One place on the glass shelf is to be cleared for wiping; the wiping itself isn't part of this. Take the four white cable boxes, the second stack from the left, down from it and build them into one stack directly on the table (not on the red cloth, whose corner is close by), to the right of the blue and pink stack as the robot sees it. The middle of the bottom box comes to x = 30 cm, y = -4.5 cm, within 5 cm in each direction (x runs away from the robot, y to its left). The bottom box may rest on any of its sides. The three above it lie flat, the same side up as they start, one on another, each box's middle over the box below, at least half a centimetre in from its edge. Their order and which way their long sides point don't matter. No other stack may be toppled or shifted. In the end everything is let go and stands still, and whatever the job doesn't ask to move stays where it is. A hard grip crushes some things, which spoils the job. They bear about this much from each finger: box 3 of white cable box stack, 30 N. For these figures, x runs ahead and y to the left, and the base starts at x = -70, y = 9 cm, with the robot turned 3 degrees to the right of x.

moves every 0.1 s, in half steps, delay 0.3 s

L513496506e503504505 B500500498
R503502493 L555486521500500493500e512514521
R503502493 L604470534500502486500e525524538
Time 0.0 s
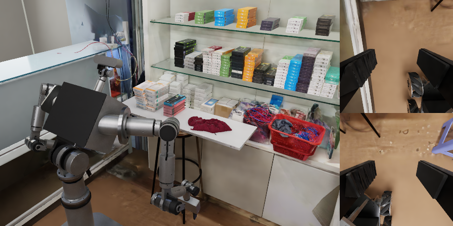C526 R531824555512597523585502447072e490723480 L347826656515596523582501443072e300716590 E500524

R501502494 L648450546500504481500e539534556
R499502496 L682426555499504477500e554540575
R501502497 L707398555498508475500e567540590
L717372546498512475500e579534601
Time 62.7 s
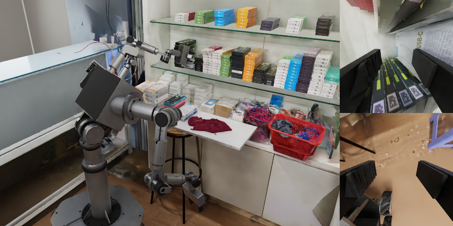C526 R543824571519597517562502421072e479723514 L544643786559533574479594474053e431602740 E500524

L485498476502498497500
L490498480
L489498482504500498500
L487498480
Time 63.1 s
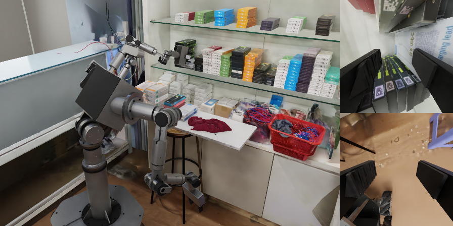C526 R543824571519597517562502421072e479723514 L540643781557531576480595476053e430600739 E500524

L489500482501498498500
L491498486502498497500
L494500485
L492500487501498498500
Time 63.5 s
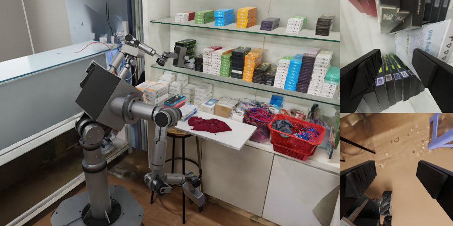C526 R543824571519597517562502421072e479723514 L538642777557529577482596477053e429599738 E500524

L491498488
L494498488
L494498491503500500500
L496500492
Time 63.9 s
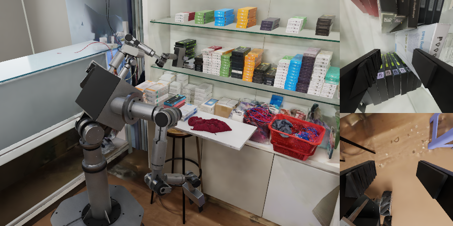C526 R543824571519597517562502421072e479723514 L536642774557527578484596479053e430598737 E500524

L492494487
L489486482
L489482482
L494490488
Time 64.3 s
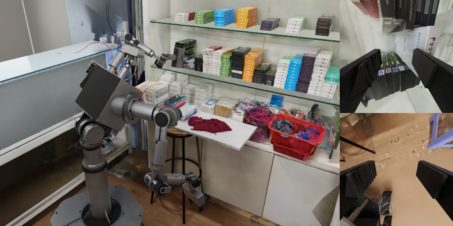C526 R543824571519597517562502421072e479723514 L534642772557526578484597480053e429597736 E500524

L500496497
hold
hold
hold
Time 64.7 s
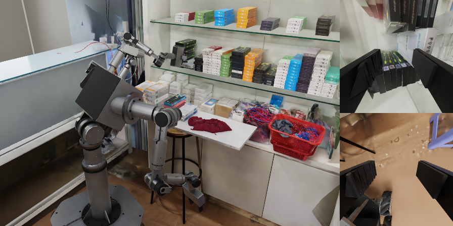C526 R543824571519597517562502421072e479723514 L533639769557525578485597480053e428596735 E500524

L497512498505498496500
L495524496508498493500
L498528496509500494500
L497528498509500494500
L497520498507500498500
L498518496507500498500
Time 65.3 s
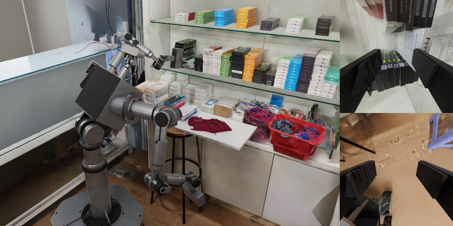C526 R543824571519597517562502421072e479723514 L532641769557520580489598483054e430597735 E500524

L498524496508500493500
L497528498510500493500
L495528496509500494500
L498520496505500496500
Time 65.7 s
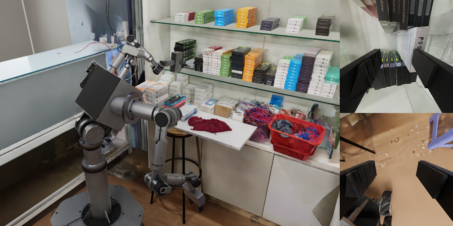C526 R543824571519597517562502421072e479723514 L531645768558513581493599489054e433600735 E500524

L500518500507500498500
L502520501509500494500
L503522502509500494500e521534506
L502516501507500498500e511526508
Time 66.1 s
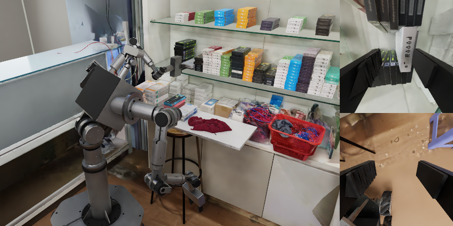C526 R543824571519597517562502421072e479723514 L531650768558506581497600495054e437605734 E500524

L504512505
L507508510
L507504510
L506500509
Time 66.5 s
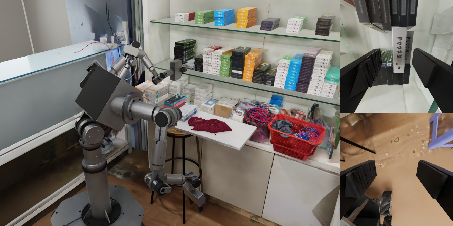C526 R543824571519597517562502421072e479723514 L531655768558499581499600501054e441610735 E500524

L506500509
L507500510
L506500509
L505500506
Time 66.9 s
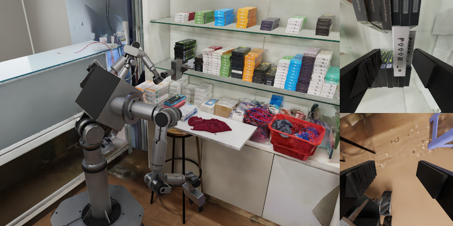C526 R543824571519597517562502421072e479723514 L533654770558499581500600501054e441611735 E500524

L505500506
L505500506
L504500505
L504500505
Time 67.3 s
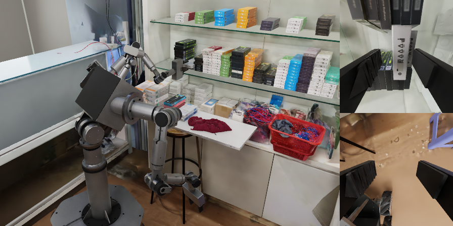C526 R543824571519597517562502421072e479723514 L534654771558499581501600501054e441611736 E500524

L504500505
L502500504
L502500504
L502500504
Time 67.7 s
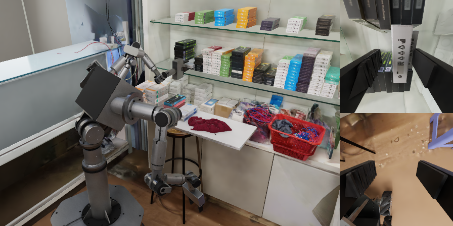C526 R543824571519597517562502421072e479723514 L535654773558499581501600501054e441612736 E500524

L502500504
L504500505
L504500505
L502500504
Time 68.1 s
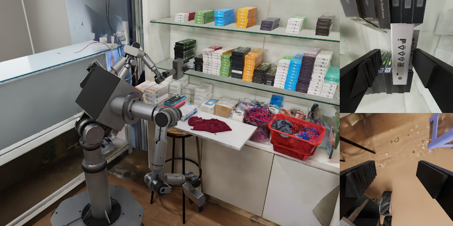C526 R543824571519597517562502421072e479723514 L535654773558499581501600501054e441612736 E500524

hold
L502500501498500499495
L502500504498500499495
L504498505500500500493
